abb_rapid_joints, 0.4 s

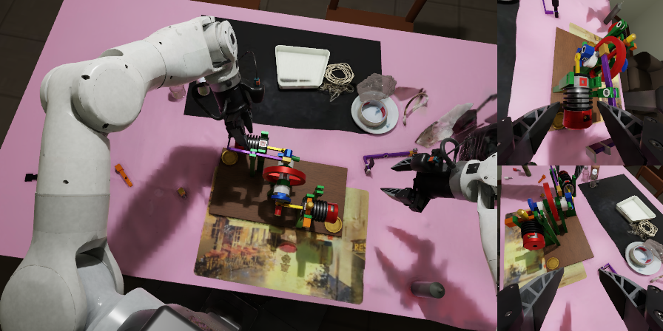R joints 4 -47 -12 -60 42 6 74, 519 -176 206, -2 54 -84, 100 5 1, 56. L joints -22 -64 71 -60 -94 15 -74, 449 184 165, -26 -53 -80, -82 -31 48, 61. Camera 152 -5 960, 28 17 -95, 53 -85 0
T_ROB_R: MoveAbsJ [3.5,-46.7,-12.1,-60.4,41.7,5.9,74.2], vmax, fine, tool0;
T_ROB_R: g_MoveTo 56.0;
T_ROB_L: MoveAbsJ [-21.9,-64.0,70.6,-60.1,-94.0,14.9,-73.9], vmax, fine, tool0;
T_ROB_L: g_MoveTo 61.4;

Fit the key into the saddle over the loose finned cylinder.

T_ROB_R: g_MoveTo 55.3;
T_ROB_L: MoveAbsJ [-22.1,-63.8,70.9,-59.8,-93.8,15.1,-74.3], vmax, fine, tool0;
T_ROB_L: g_MoveTo 60.4;
